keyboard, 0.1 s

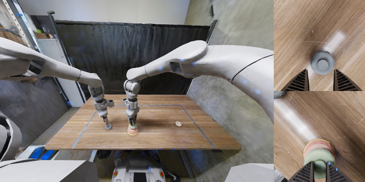R -28 538 415, 0 100 0, 67 0 75, 24. L -263 576 446, -1 100 0, 65 0 -76, 49. Base. Camera 643, 1 49 87, 100 -1 0

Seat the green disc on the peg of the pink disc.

R> f1 w1 x7 L> d2 f5 w1
